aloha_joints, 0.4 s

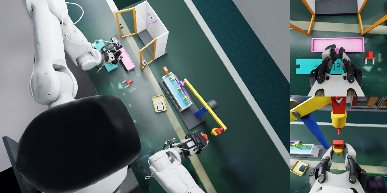R joints 24 -65 -62 -126 79 38 -80, 447 -152 209, 94 6 -33, 7 -100 0, 32. L joints -35 -20 105 -116 -25 17 42, 286 450 66, 70 5 -71, 8 -100 0, 10. Camera 187 -75 1213, 10 21 -97, 90 -45 0
[-0.609, -0.353, 1.831, -2.021, -0.432, 0.304, 0.737, 0.08, 0.418, -1.136, -1.089, -2.205, 1.387, 0.657, -1.401, 0.26]

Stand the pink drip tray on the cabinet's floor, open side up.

[-0.518, -0.378, 1.626, -1.917, -0.478, 0.288, 0.621, 0.00, 0.418, -1.136, -1.089, -2.205, 1.387, 0.657, -1.401, 0.00]
